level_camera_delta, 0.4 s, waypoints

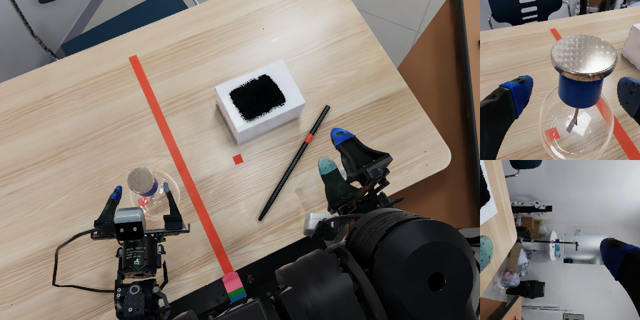R 133 606 209, -48 8 87, -1 -100 9, 94. L -175 746 181, -8 17 98, 100 1 8, 76. Camera 872, 0 95 30, 100 0 0

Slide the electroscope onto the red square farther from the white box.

L500500500500501500443
